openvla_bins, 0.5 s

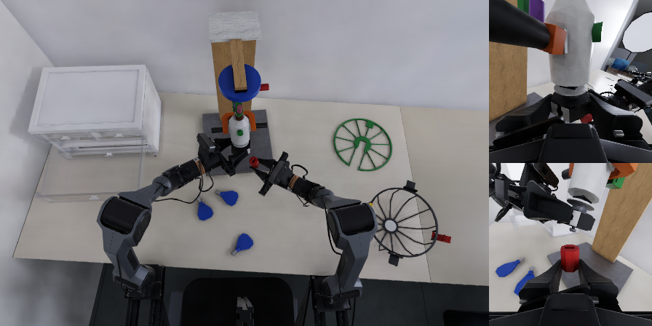R 39 6 1029, -83 -42 38, 52 -82 23, 28. L -20 -51 978, 85 -43 31, 53 65 -54, 62. Camera 1088, 2 -37 -93

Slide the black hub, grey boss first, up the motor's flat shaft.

111 119 131 92 104 138 0 128 128 128 128 128 128 53
